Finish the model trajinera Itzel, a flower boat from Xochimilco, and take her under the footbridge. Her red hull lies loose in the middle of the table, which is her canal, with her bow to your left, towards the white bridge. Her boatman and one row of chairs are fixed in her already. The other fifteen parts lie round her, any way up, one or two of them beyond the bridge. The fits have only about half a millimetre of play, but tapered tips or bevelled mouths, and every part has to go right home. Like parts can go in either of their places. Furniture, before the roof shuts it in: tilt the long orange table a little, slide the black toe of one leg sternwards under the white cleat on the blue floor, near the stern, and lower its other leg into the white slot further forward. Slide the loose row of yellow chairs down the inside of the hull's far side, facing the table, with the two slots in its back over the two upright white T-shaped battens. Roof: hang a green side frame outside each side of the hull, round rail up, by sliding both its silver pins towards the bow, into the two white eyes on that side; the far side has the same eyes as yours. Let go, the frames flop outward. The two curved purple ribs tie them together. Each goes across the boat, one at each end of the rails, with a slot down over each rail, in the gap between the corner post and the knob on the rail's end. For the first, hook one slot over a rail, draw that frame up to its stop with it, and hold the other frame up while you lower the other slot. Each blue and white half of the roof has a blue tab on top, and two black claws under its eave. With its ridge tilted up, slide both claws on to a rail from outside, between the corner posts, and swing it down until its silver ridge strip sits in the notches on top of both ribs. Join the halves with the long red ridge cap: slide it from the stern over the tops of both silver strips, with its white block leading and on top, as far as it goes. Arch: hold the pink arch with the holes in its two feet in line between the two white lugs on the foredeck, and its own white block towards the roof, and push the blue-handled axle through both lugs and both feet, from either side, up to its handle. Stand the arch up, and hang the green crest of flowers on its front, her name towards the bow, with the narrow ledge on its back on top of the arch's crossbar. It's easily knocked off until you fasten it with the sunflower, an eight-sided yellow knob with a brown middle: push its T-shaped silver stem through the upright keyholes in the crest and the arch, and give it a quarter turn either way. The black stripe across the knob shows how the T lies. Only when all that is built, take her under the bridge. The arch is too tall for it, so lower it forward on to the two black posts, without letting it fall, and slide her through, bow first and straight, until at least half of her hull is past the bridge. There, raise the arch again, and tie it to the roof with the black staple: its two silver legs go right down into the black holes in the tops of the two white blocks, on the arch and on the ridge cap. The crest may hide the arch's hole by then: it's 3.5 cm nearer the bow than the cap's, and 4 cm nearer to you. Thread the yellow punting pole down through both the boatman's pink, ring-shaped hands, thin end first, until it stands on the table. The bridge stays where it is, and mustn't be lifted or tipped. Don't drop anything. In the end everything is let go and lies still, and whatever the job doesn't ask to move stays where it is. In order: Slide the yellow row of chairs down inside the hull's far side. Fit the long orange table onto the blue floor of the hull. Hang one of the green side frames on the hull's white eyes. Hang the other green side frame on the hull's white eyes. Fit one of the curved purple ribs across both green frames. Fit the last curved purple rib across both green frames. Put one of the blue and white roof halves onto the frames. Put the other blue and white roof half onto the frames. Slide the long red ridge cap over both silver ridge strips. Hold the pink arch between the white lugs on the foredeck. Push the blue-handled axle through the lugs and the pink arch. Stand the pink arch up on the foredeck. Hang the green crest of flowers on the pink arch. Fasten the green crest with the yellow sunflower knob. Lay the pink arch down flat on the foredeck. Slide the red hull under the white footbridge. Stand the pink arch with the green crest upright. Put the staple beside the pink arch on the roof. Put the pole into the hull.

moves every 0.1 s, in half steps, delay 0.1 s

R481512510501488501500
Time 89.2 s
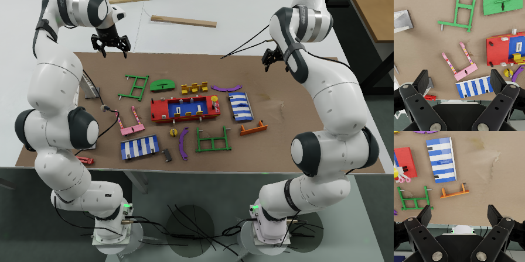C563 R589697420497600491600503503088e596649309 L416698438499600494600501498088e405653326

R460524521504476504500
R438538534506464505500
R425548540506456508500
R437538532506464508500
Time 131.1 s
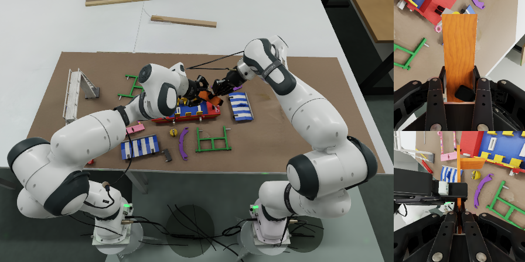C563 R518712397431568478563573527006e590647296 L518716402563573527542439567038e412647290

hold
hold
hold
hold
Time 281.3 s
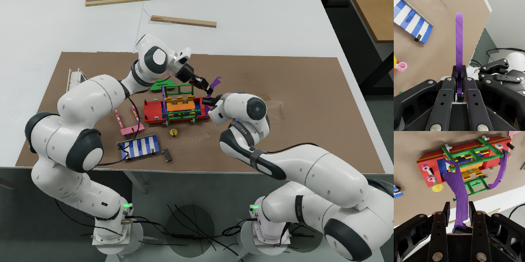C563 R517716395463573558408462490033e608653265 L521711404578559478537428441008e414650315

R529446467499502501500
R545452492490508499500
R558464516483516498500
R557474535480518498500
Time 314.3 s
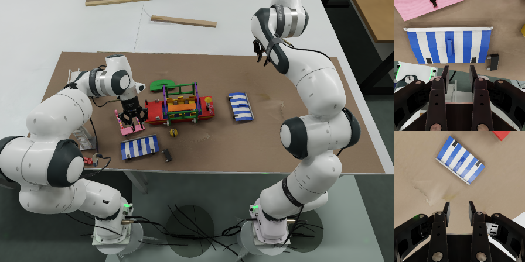C563 R580705442500600500427501568033e593653325 L436753378512589456597499525033e403647300

L474554485
L478542489
L481536491501500501500
L485530492
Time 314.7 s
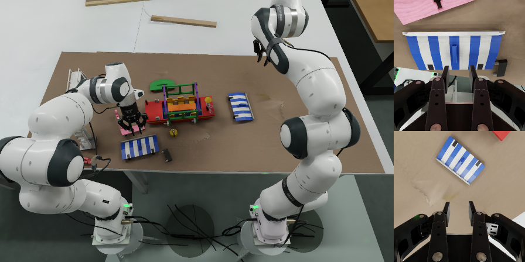C563 R580705442500600500427501568033e593653325 L434760375512589456597499525033e403647300

L487528494
L490526496
L490520499
L492518501
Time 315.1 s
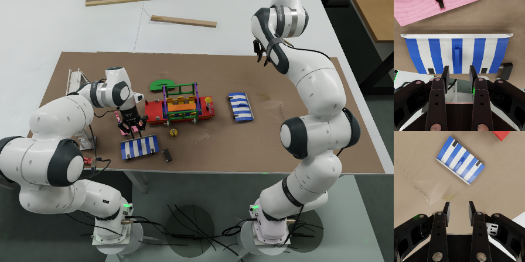C563 R580705442500600500427501568033e593653325 L433764373512589456597499526033e403647300

L494518500
L496518499
L496518499
L497514500
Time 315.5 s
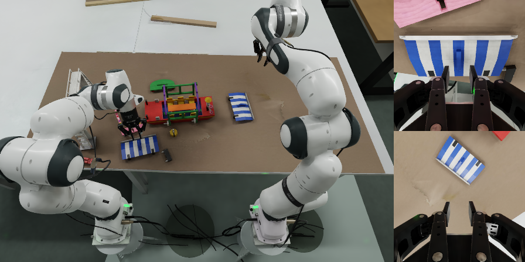C563 R580705442500600500427501568033e593653325 L433766372512589456597499526033e403647300

L499508504
L499504507
L499502507
L499502507
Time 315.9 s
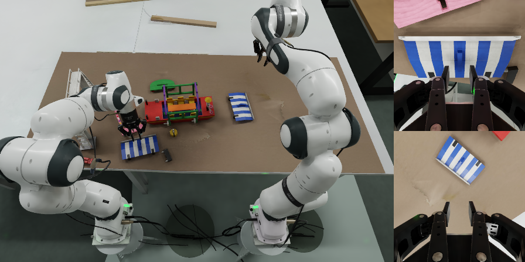C563 R580705442500600500427501568033e593653325 L432767372512589456597500526033e403647300

L499502507
L500502506
L499502504
hold
hold
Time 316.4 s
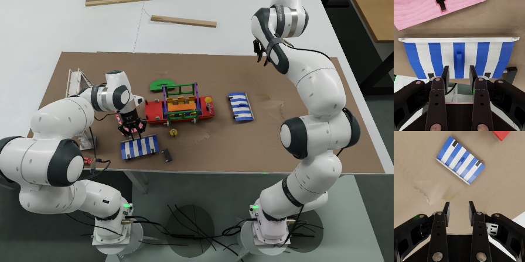C563 R580705442500600500427501568033e593653325 L432768372512589457597499525033e403647300

hold
L501514496
L501524490
L502530486
L502526486
L503522487
L504518490
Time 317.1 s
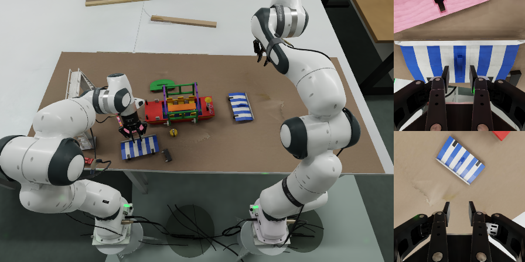C563 R580705442500600500427501568033e593653325 L433771371512589457597500525033e403647300

L505518488
L506516490
L506516490
L506516490
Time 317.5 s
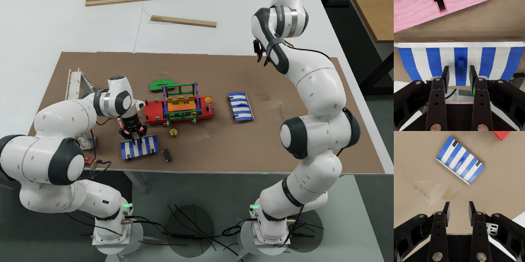C563 R580705442500600500427501568033e593653325 L432773369511589457597500525033e403647301

L507512493
L507508495
L508504497
L507502498
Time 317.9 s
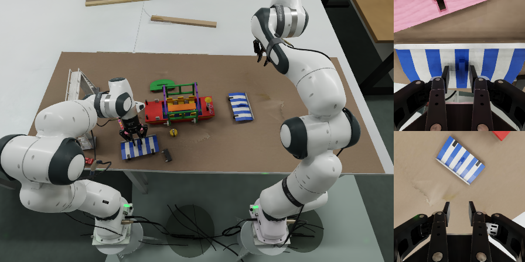C563 R580705442500600500427501568033e593653325 L432775369511589457597500525033e403647301

L507502498
L507502498
L507502498
L504502498
hold
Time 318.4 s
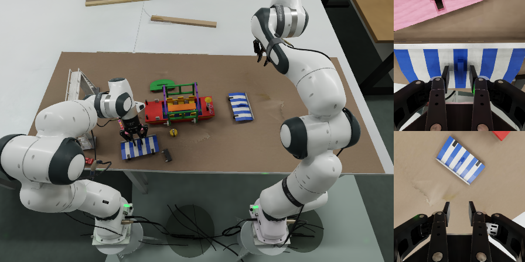C563 R580705442500600500427501568033e593653325 L433775369512589457597499525033e403647301

hold
hold
L501500499499500501468
L501500499499500501468
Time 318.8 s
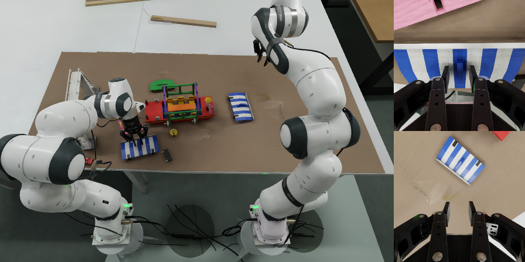C563 R580705442500600500427501568033e593653325 L433775368512589456597499525032e403647301

L500500500499500501468
L500498500499500501482
L499498501499500501492
L499498501499500501492
